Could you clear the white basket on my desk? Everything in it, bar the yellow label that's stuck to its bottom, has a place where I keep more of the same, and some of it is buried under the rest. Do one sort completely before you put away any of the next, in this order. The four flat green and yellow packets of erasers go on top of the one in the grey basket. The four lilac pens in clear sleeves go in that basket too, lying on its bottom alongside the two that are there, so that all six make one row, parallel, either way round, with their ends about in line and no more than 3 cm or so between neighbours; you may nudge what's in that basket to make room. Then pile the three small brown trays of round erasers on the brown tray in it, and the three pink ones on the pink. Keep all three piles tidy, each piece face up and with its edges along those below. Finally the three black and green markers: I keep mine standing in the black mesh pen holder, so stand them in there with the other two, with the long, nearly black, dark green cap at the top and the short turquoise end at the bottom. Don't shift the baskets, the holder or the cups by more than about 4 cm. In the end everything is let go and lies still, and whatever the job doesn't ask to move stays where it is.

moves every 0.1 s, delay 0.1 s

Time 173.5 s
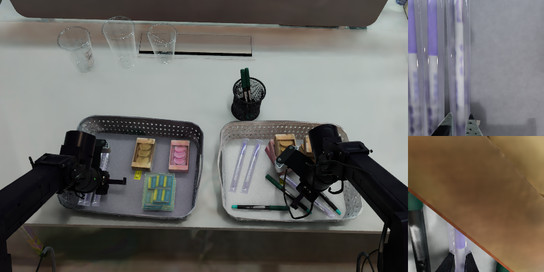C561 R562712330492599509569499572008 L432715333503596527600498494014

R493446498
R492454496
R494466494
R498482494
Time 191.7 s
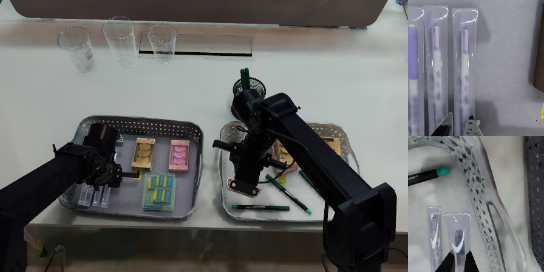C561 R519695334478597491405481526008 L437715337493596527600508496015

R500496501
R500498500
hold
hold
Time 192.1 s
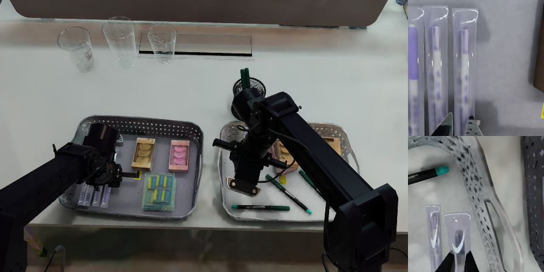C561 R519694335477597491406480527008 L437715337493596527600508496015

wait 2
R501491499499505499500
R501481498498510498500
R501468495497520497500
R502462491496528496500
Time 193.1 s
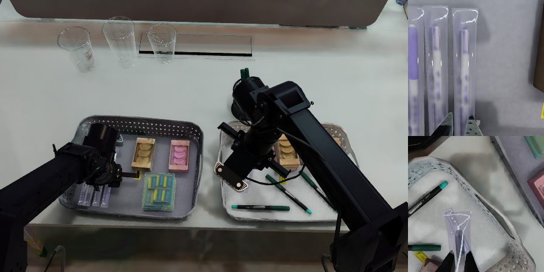C561 R520679329480598495425488566008 L437715337493596527600508496015

R501533496496538496500
R499538501497543496500
R498542504498544497500
R498544505498543497500
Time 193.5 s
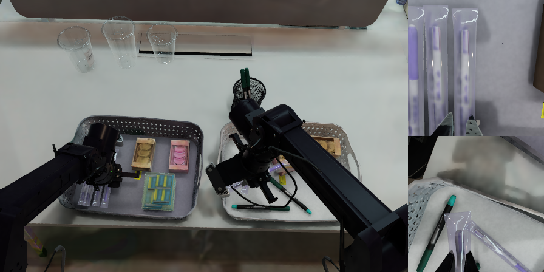C561 R521692325485599496463498593008 L437715337493596527600508496015

R498542506500534498500
R498540506500526499500
R498533505500514500500
R498525505501506500500
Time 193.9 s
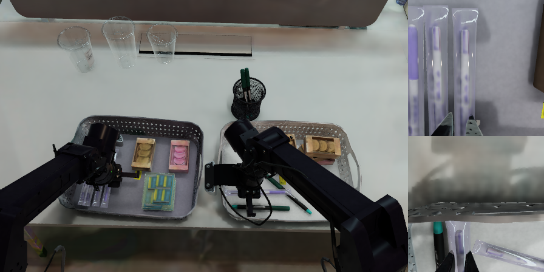C561 R521707325488599500501501600008 L437715337493596527600508496015

R498516504
R499512503
R499507502
R500505502
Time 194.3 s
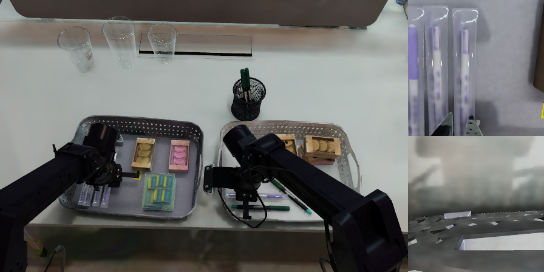C561 R521712326487599501505500600008 L437715337493596527600508496015

R500504502500500500514
R500504502500500500507
R500504501
R500503501
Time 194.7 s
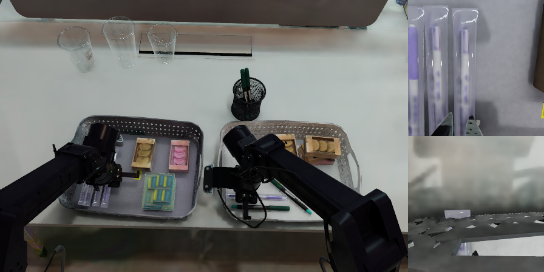C561 R520712326487599501505500600017 L437715337493596527600508496015

R500502501
hold
hold
hold
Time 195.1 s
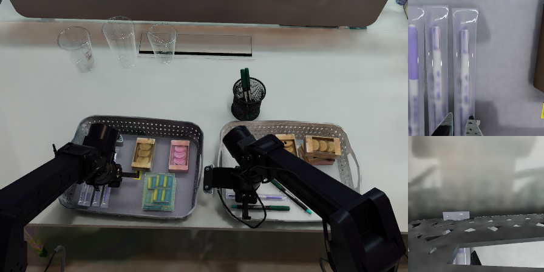C561 R520713326487599501505500600016 L437715337493596527600508496015

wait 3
R500487500 L501487500
R500474500 L500473500
R510461498 L505455500499507500500
R520454495 L510445498498513501500
R541464491 L527452493496520501500
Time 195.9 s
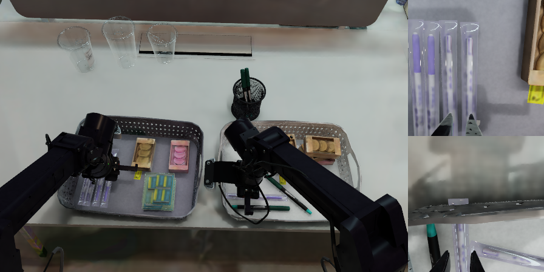C561 R522703327487599502505499600016 L437704338493596527599509493015

R557476488 L541462489495524502500
R568488485 L555480487494529502500
R570493485 L562492488494531502500
R570495485499497501500 L564500488494534501500
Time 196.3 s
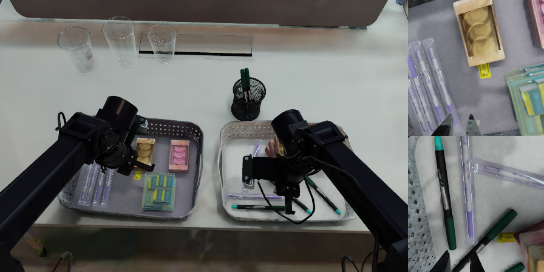C561 R545694324488599502507499600016 L454691336498597524592511462015

R570495485500496501500 L564500489495535500500
R569495484500496501500 L563499490497536500500
R569496484500496501500 L563500490498537500500
R565496485499496501500 L565500489498537499500
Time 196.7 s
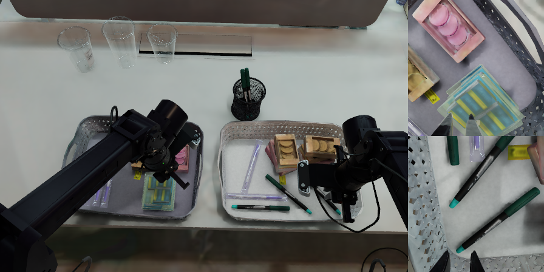C561 R573693320488599502508499600016 L478691333506598518566509426015

R560497486499496501500 L565500489499536499500
R543497490499496501500 L565499488500534499500
R530498492499496502500 L566499488500533498500
R513499495499497502500 L564502488500529498500
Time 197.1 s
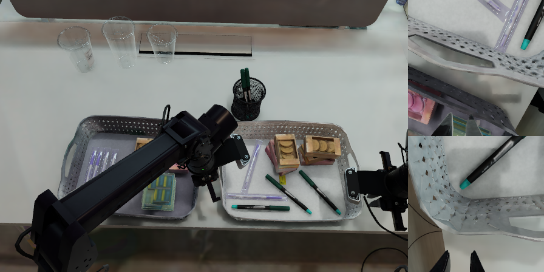C561 R595692316488599502507499600016 L504691330514598513528509404015

R503500496 L561504488500526499500
R497500498 L546507490499518499500
R497500498 L532510490499512499500
R497499498 L515506494499506499500
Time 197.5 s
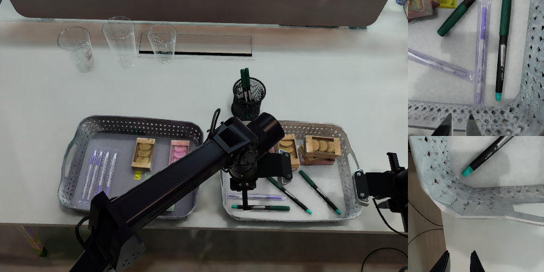C561 R598692316487599502505499600016 L525694327519598510500510400015

R497499498 L506501497
R497500499 L502497498
L502497498
L502498498
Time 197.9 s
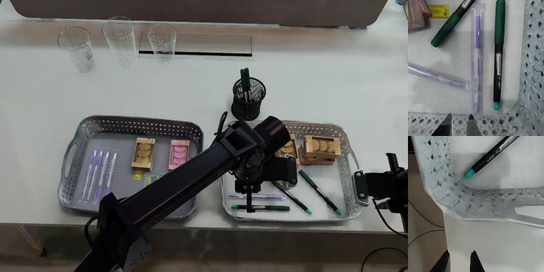C561 R598691315486599501505500600016 L527695327519598509497510401015

L502498499
L501498499
hold
hold
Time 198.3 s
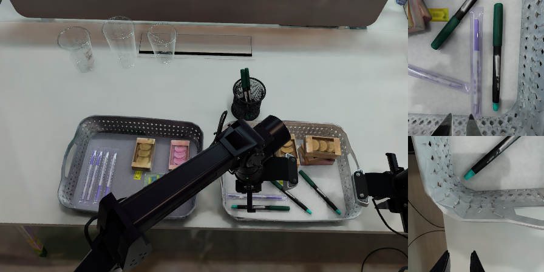C561 R598691315486599501505500600016 L527694326520598508496509400015

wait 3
L500500500500500500508
L500500500500500500508
L500500500500500500505
hold
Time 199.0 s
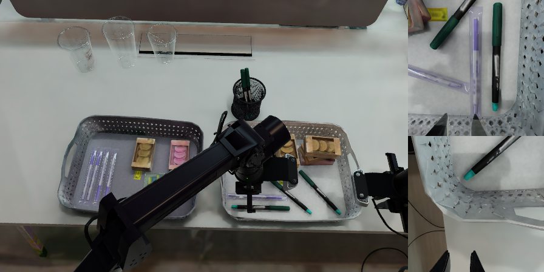C561 R597691315486599501505500600016 L527695326520598508496509400022

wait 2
L496512500498500502500
L492525499497500505500
L489539500494499508500
L488548501493499510500
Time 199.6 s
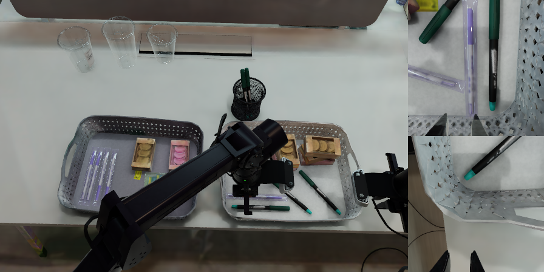C561 R597692315486599501505500600016 L525700325516599505496505400022

L490543500494500509500
L495531500496500506500
L499518500498500503500
L499513500
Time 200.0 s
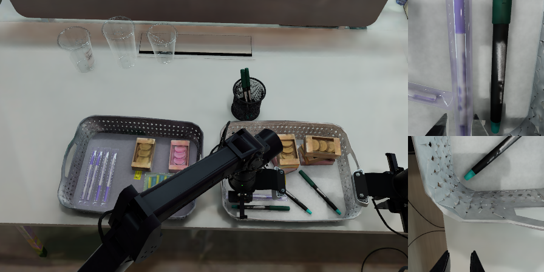C561 R597692315486599501505500600016 L522714325507600498496498400022

L500506500
L500504500
L500503500500500501494
L500502500500500501494
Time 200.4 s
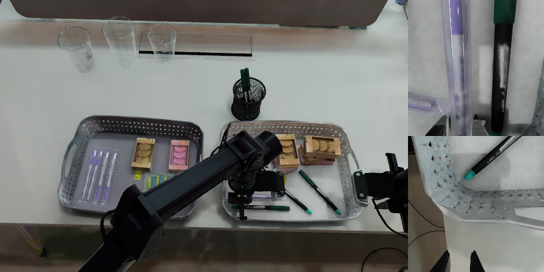C561 R597692315486599501505500600016 L522716325506600497496497400021

L500502500500500501488
L499502500500500501490
L499502500500500501492
L499501500500500500494
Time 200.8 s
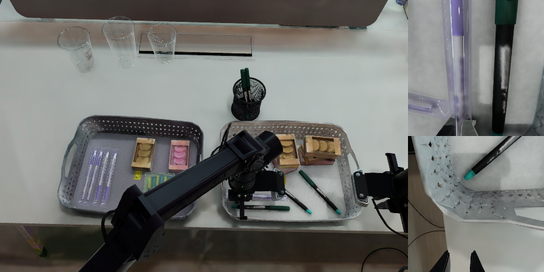C561 R597692315486599501505500600016 L522716325506600497496497400008

L499501500500500500495
L500501500500500500495
L500501500500500500504
L500487500501500499500
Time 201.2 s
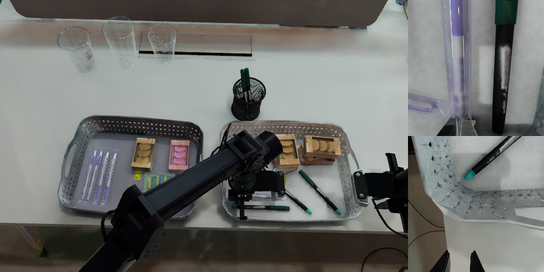C561 R597692315486599501505500600016 L522716325506600497496497400008

L500474500502500498500
L496453501505500495500
L494436502507500492500
L495442502506500493500
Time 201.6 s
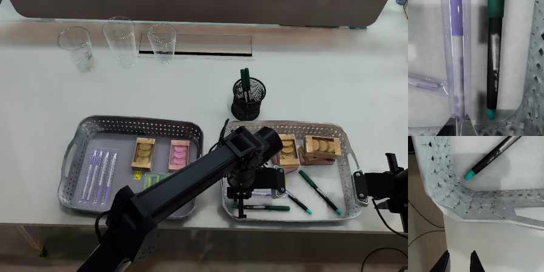C561 R597692315486599501505500600016 L521707325509600500496500400008

L493458502503500497500
L495480500
L497492500
hold
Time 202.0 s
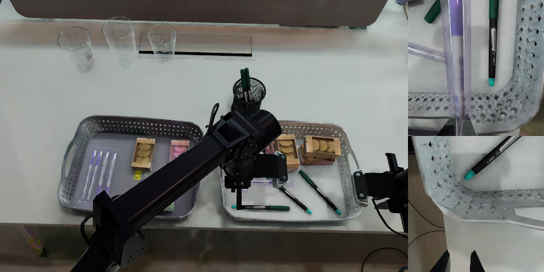C561 R597692315486599501505500600016 L520692326514599504497504400008

hold
hold
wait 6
R490500504500505500514 L489500500499497500500
R479500509500510499514 L478500501499494500500
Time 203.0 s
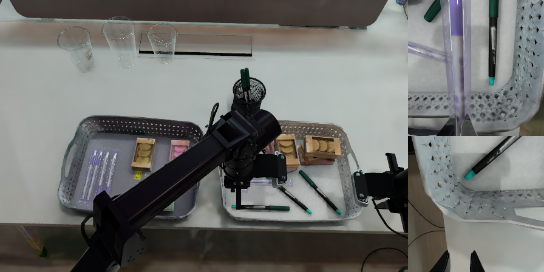C561 R597692315486599501505500600018 L519693326513599503497504400008

R464499515500522499508 L462497503499486499500
R456499519500532500500 L454494505499480498500
R453499521499541500500 L448495505499473498500
R454499522499547501500 L446498504498469499500
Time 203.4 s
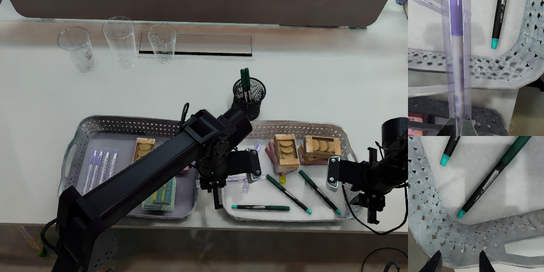C561 R582692320487599502531502595029 L503693326510599502515501401008

R456499522499550501500 L447498504498466499500
R457499523499552502500 L447499504498464500500
R458500523500552502500 L448499503499463500500
R458500523500552503500 L448499503499463500500
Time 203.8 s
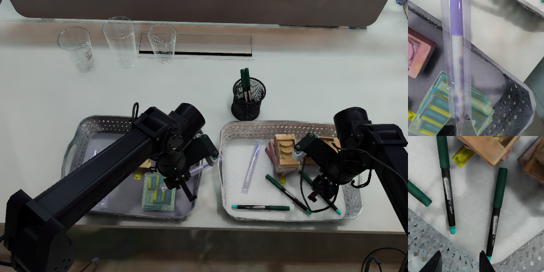C561 R564692326488599506578505562029 L481693327508600503554498416008

R457499524500551503500 L447499503499463500500
R455498525500550504500 L446499503499463500500
R455499525501545504500 L446503503499465501500
R455499524501541504500 L446507503500466501500
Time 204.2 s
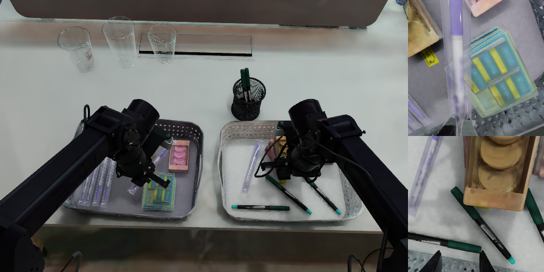C561 R546692333489599511599510508029 L460693328506600504586497450008

R465499520502530503500 L454520502500470501500
R474498517502521502500 L462530502501473500500
R488498512502512500500 L478538503502480500500
R498498508502506499500 L489540504502485500500
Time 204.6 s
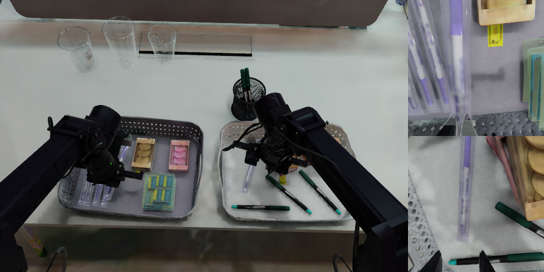C561 R532693338489598514596514476029 L443702327503600503599498484008

R502498504502502499500 L497533504502492500500
R502498504 L499526503501496500500
R502498505 L500515503
R502498505 L499511501
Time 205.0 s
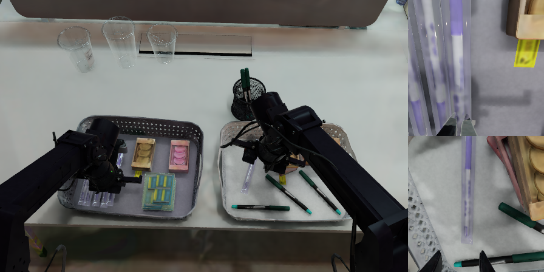C561 R532693339490599514595514473029 L442713328502600505600498493008

R502498504 L499506500
R501498503 L499503500
R500499502 L499502500500499500514
R500499502 L499502500500499500507
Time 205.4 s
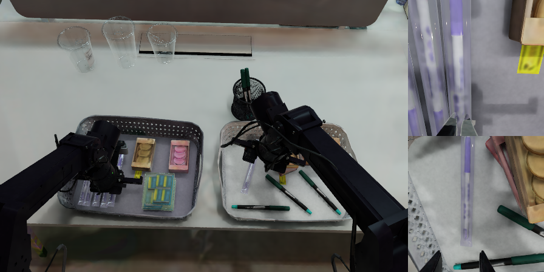C561 R532693339491598515595513473029 L441715328503600505600498493010

hold
L500502499
hold
hold
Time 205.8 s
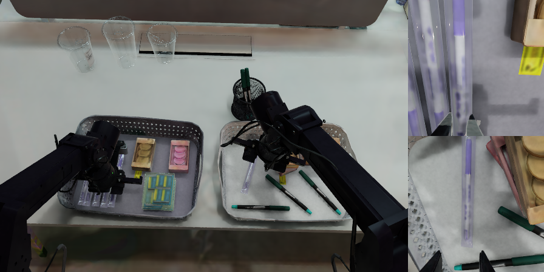C561 R532692340490598515595513473029 L441715328503600506600498494015

hold
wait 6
R497512497
R493524496
R490538494500501500500
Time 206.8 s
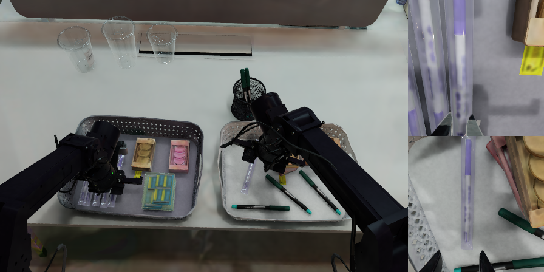C561 R532695340491598516595513473029 L441716328503600505600498494015

R487546495
R492540497
R496528500
R499516502
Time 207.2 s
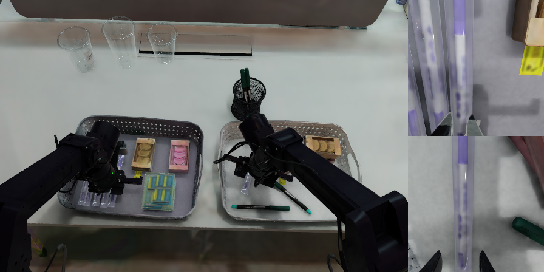C561 R528710337491598515595513472029 L441716328503600505600498494015

R500513500
R500508499
R501504498
R501503498499501499494
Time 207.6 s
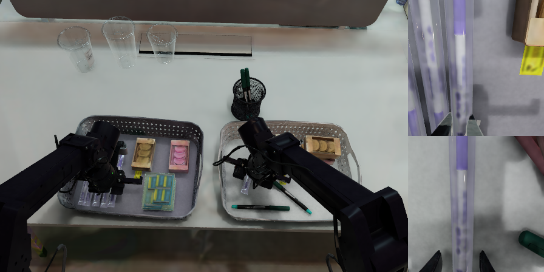C561 R528713338490598517595514472029 L441716328503600505600498494015

R501503498499501499494
R501502498499500499487
R500502497499500500487
R500502498499500500489
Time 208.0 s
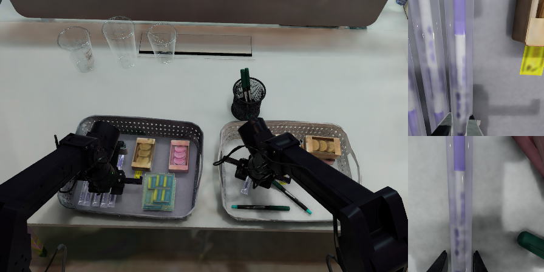C561 R528713338491598517595514472016 L441716328502600505600498494015

R500502498499500500492
R500501498499500500494
R500501498499500500494
R500501498499500500495
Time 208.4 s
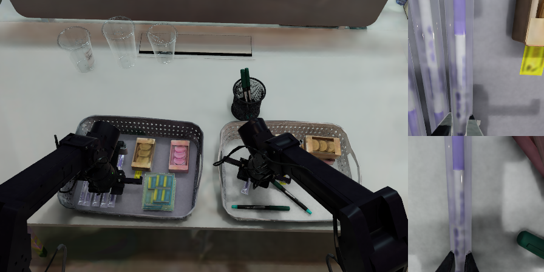C561 R528713338491598516595514472008 L441716328502600505600498494015

R500501499499500500495
R500490499499500500504
R500479499
R498463497
R496451496
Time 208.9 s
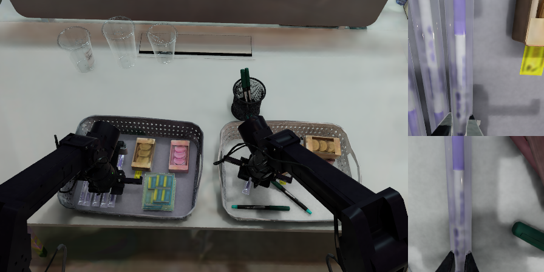C561 R529710337492599514595512471008 L441716328502600505600498494015

R496456495
R497468493
R499483495
R499491499
